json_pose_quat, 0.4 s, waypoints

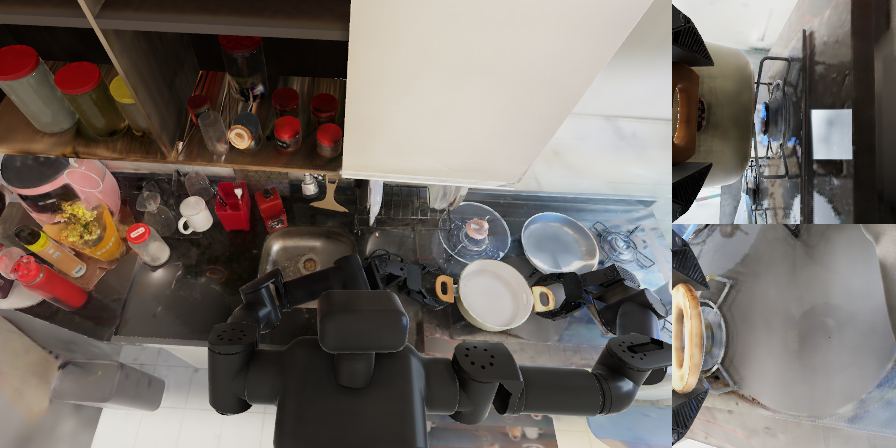R 303 -577 135, 3 47 -88, -100 7 1, 83. L 320 -308 141, -7 -93 -35, 100 -7 -3, 84. Camera -107 37 1271, 49 1 -87, 5 -100 2
{"right": {"position": [0.303, -0.577, 0.135], "rotation": [0.175, -0.659, 0.712, 0.167], "gripper": 0.083}, "left": {"position": [0.320, -0.308, 0.141], "rotation": [0.380, 0.597, 0.567, -0.422], "gripper": 0.084}}

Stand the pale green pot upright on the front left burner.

{"right": {"position": [0.301, -0.577, 0.129], "rotation": [0.176, -0.656, 0.714, 0.172], "gripper": 0.042}, "left": {"position": [0.320, -0.314, 0.141], "rotation": [0.388, 0.595, 0.561, -0.425], "gripper": 0.043}}
